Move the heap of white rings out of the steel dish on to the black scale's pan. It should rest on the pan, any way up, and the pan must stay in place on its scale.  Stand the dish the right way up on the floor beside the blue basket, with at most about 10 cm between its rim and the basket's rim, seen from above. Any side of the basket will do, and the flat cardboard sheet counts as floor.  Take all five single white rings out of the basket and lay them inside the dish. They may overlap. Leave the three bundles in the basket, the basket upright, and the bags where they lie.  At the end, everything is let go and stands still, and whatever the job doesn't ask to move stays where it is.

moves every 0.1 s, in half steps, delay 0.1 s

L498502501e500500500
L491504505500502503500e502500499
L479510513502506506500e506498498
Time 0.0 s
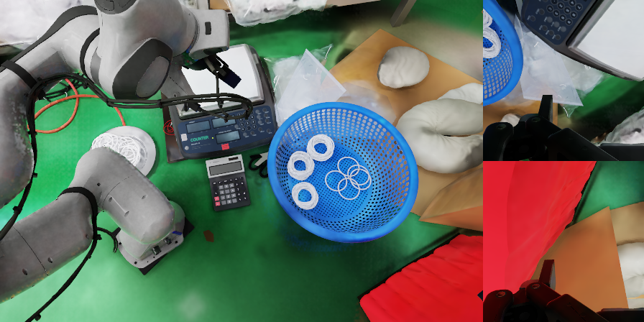C568 R623641238536588532429503570089e505599145 L496641366533588535432497573088e399599251

L465516520504510510500e509496495
L445524529503514516500e512496492
L431530533504518520500e516496491
L418538534504522523500e518494490
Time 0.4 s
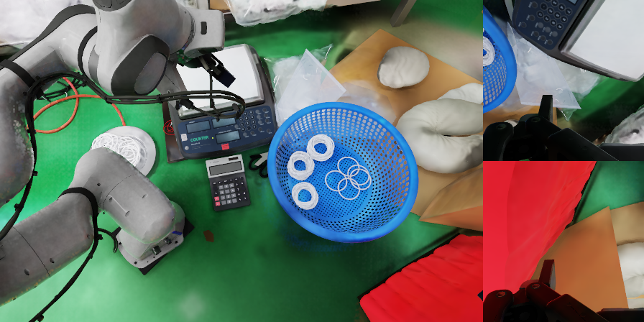C568 R623641238536588532429503570089e505599145 L492642369531588535435492576088e401599250

L407544533502524527500e519494489
L397548531501528528500e521494487
L389552528499532530500e524494487
L379554523498534531500e524494487
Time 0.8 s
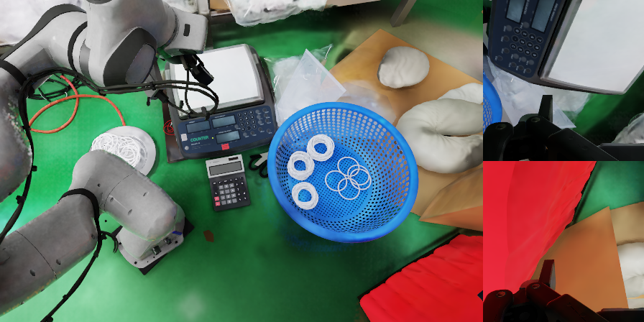C568 R623641238536588532429503570089e505599145 L479648375524591534446483583088e404598249

L374558517496536532500e526494488
L369560511493540532500e526494488
L367562502492542531500e528494486
L364564493491544529500e529494488
